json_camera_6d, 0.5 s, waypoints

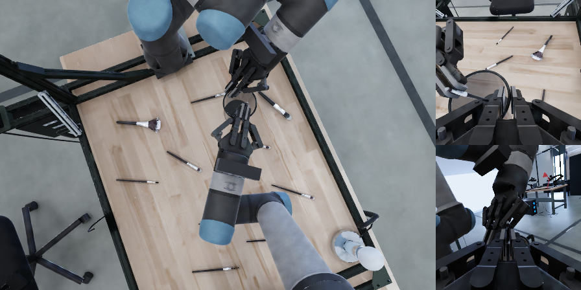R 61 -79 570, 23 -96 17, 95 26 16, 6. L 38 -142 603, -55 53 65, -53 -82 22, 9. Camera 804, 0 -12 -99
{"right": {"position": [0.061, -0.079, 0.570], "rotation": [0.199, -0.125, -0.972, 0.952, 0.258, 0.162], "gripper": 0.006}, "left": {"position": [0.038, -0.142, 0.603], "rotation": [-0.645, 0.219, -0.732, -0.527, -0.822, 0.219], "gripper": 0.009}}

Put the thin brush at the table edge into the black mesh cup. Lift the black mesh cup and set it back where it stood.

{"right": {"position": [0.061, -0.078, 0.575], "rotation": [0.198, -0.126, -0.972, 0.952, 0.259, 0.160], "gripper": 0.000}, "left": {"position": [0.038, -0.142, 0.603], "rotation": [-0.646, 0.220, -0.731, -0.527, -0.822, 0.218], "gripper": 0.000}}
